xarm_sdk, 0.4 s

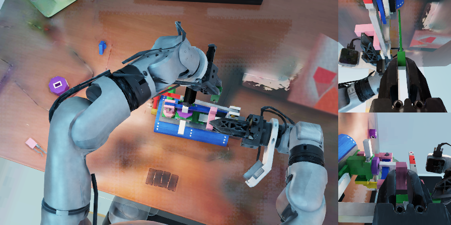R 284 -41 132, -6 100 -2, 0 2 100, 14. L 337 -24 192, 4 -52 -86, 100 5 2, 10. Camera 97 3 961, 22 6 -97, 26 -96 0
right.set_servo_cartesian([283.7, -41.1, 131.8, 91.1, 0.1, -176.4])
right.set_gripper_position(138)
left.set_servo_cartesian([337.4, -24.5, 192.2, 178.9, 31.1, 92.1])
left.set_gripper_position(97)

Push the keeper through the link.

right.set_servo_cartesian([283.7, -41.0, 131.9, 91.0, 0.2, -176.4])
right.set_gripper_position(0)
left.set_servo_cartesian([333.0, -24.8, 191.5, 180.0, 31.1, 92.8])
left.set_gripper_position(0)
